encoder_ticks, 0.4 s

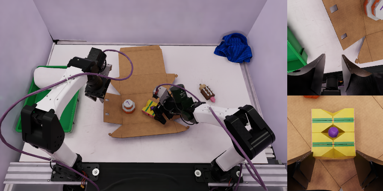R joints 34 90 39 7 -20 -16, 280 -59 38, 37 67 -64, 86 -51 -4, 71. L joints -19 92 82 -67 -1 -3, 288 213 147, 24 -6 -97, -27 -96 0, 31. Camera -178 9 943, 52 1 -85, 1 -100 0
2436,3070,2497,2126,1818,1867,71,1830,3094,2982,1290,2038,2016,31

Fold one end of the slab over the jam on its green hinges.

2490,3111,2652,1883,2041,2064,31,1830,3094,2982,1290,2038,2016,32
